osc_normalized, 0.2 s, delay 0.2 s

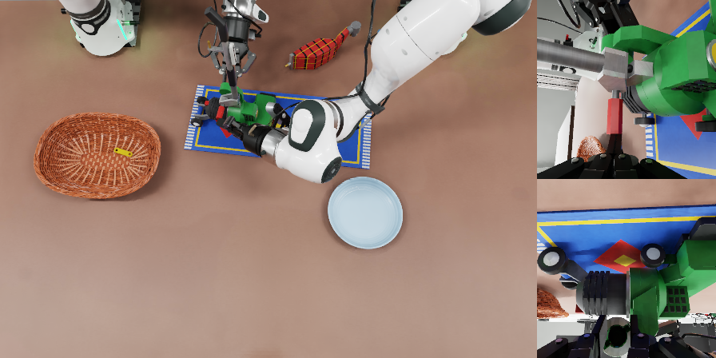R 226 -108 104, 86 -13 -50, 14 99 -2, 27. L 357 -121 112, -53 -75 -39, 7 42 -91, 0. Camera 844 27 1039, -33 -2 -94, -2 100 -2

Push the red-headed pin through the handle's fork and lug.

[0.000, 0.002, -0.001, 0.000, 0.000, 0.000, 0.41, -0.016, 0.002, -0.002, 0.000, 0.000, 0.000, 0.99]
